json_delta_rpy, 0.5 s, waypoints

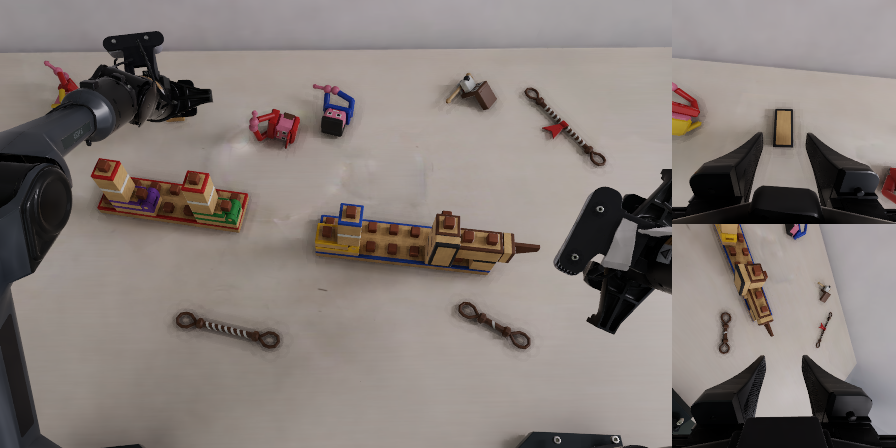R 237 -284 197, 57 4 -82, 75 -43 50, 47. L 578 270 48, 64 5 -77, 8 -100 0, 56. Camera -4 8 698, 47 -1 -88, -2 -100 0

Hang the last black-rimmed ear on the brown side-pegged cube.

{"right": {"position": {"x": -0.1, "y": 0.0, "z": -0.1}}, "left": {"position": {"x": 24.9, "y": 2.9, "z": -28.6}, "rotation": {"roll": 0.0, "pitch": -0.4, "yaw": -0.6}, "grip": 0.58}}
